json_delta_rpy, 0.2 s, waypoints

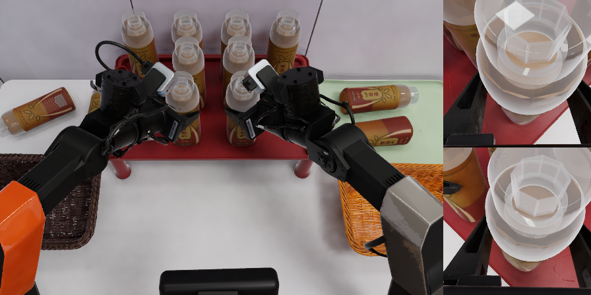R 425 -50 229, 65 56 -51, 65 -76 0, 63. L 424 61 223, 64 -57 -52, -67 -74 1, 63. Camera -3 -1 862, 46 -1 -89, -1 -100 1

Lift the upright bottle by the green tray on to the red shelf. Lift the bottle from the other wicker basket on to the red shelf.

{"right": {"position": {"x": 7.0, "y": 6.9, "z": 9.5}, "rotation": {"roll": 1.1, "pitch": -2.0, "yaw": -0.1}, "grip": 0.52}, "left": {"position": {"x": 6.3, "y": -4.9, "z": 8.4}, "rotation": {"roll": -1.0, "pitch": -1.7, "yaw": -0.5}, "grip": 0.52}}
